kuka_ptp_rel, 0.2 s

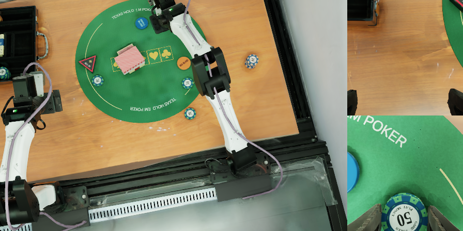R joints 16 148 128 -46 1 1, 573 -147 20, 39 10 -92, 26 -97 0, 39. L joints -4 75 52 -37 0 0, 320 284 128, 48 -3 -88, -6 -100 0, 81. Camera -138 -54 1417, 25 -5 -97, -18 -98 0

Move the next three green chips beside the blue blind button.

R: PTP_REL {A1 -0.02, A2 -0.11, A3 -0.22, A4 0.10, A5 -0.01, A6 0.00}
R: GRIP(26.6)
L: GRIP(81.5)
